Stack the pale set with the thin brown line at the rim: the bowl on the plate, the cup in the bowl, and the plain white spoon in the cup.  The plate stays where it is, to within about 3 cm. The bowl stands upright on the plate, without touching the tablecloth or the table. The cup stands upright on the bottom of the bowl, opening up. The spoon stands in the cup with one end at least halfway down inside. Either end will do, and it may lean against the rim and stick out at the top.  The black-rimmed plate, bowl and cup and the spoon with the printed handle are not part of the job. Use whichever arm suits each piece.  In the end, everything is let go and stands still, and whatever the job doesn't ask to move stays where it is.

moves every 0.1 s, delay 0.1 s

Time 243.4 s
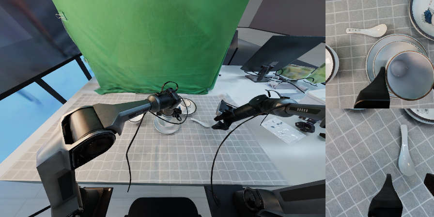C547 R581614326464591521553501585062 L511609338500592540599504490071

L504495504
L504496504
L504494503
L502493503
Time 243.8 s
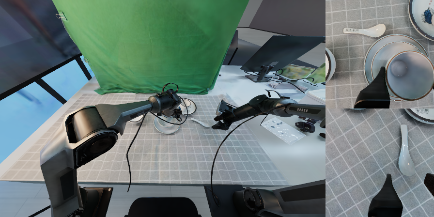C547 R581614326464591521553501585062 L511611339501592540599503490071

L501492502
L501492502
L501492502
L501492502
L501492502
L501493502
L501493502
L501493501
L501494501
L501494501
L501494501
L501494501
L501495501
L500495501
L500496500
L500496500
L500496500
L500496500
L500496500
L500497500
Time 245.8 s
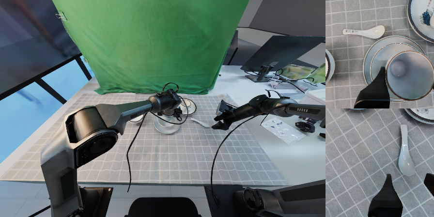C547 R581614326464591521553501585062 L512610339501591541599503490071

hold
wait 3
L498505500
L497511499
L497514499
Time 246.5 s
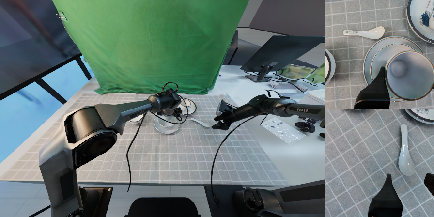C547 R581614326464591521553501585062 L512609339502591541599503490071

L498515499
L499513499
L499513499
L499511499
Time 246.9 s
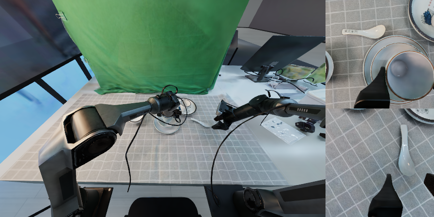C547 R581614326464591521553501585062 L511612339502591542599502490071

L499510498
L499509499499500501522
L499509498499500501522
L499509498499499501515
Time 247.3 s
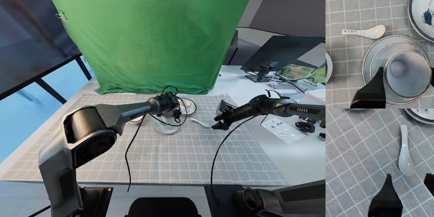C547 R581614326464591521553501585062 L511612340503591542599502490084

L498509498
L498509498
L498509497
L498510497
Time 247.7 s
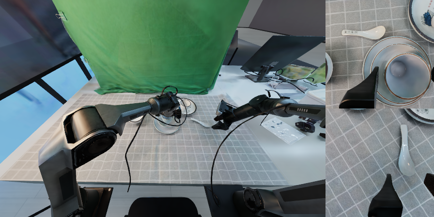C547 R581614326464591521553501585062 L511612340502590543599502490092

L498509497
L498509497
L498504496
L497498494
R498512508 L497490492
R497525516500499500500 L497483490
R496528519 L499484490
R495525517 L491484483
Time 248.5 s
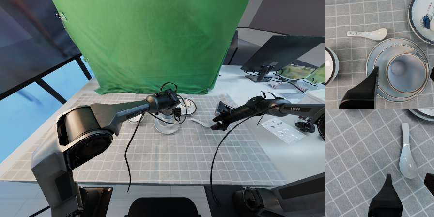C547 R580618328463591519552504585062 L510607339501590544600503491092

R493522513502499499500 L482485476497500501500
R492520510 L477486472497499501500
R494516507 L472492470496499501500
R495513505 L468497469496498501500
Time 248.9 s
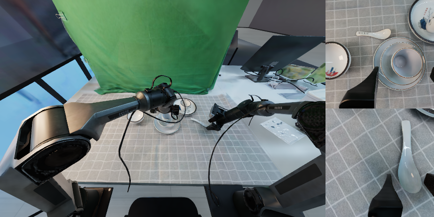C547 R578626332463591519552503586062 L505598334502589545600502492092

R495511504 L466500469496498501500
R496508502 L465501471497498501500
R497505500 L466501472498498500500
R498503499 L466501473498497500500
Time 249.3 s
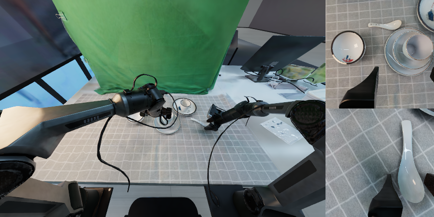C547 R577629333463591520552502586062 L494594325501590544600503492092

R499503499500499499460 L466501475498497500500
R499502499500499500460 L469502478498497500500
R499502499500500500475 L474503481
R500501499500500500485 L479504483
